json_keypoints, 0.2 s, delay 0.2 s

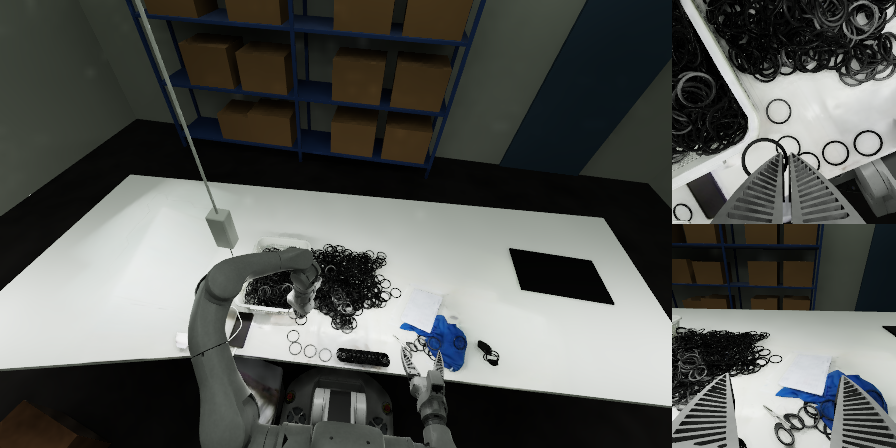R 355 -262 228, 93 -1 -37, -1 -100 1, 119. L 474 204 153, 2 13 -99, -48 -87 -13, 6. Camera -51 35 1280, 68 5 -73, 10 -99 3
{"right": {"points": [243.4, -260.4, 271.9, 355.7, -192.5, 227.2, 354.1, -331.3, 227.9]}, "left": {"points": [470.7, 187.9, 272.2, 467.5, 192.6, 151.6, 479.6, 214.8, 154.9]}}

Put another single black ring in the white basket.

{"left": {"points": [496.8, 225.0, 276.8, 495.6, 237.5, 157.1, 506.6, 253.9, 160.4]}}
